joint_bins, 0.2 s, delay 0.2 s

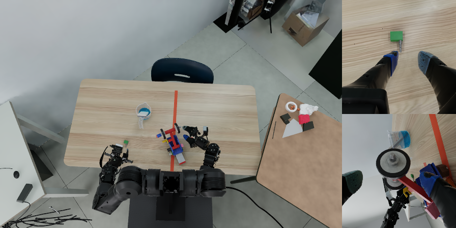R joints 0 -1 21 71 78 8 -69, 292 -69 129, 58 77 -26, -28 -10 -95, 82. L joints 30 -37 -1 74 -25 -21 -4, 201 284 51, 71 -20 -68, -28 -96 -1, 27. Camera -41 -6 1324, 35 1 -94, 2 -100 -1

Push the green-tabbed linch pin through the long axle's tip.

128 128 128 128 128 128 128 228 128 129 126 127 124 129 134 74
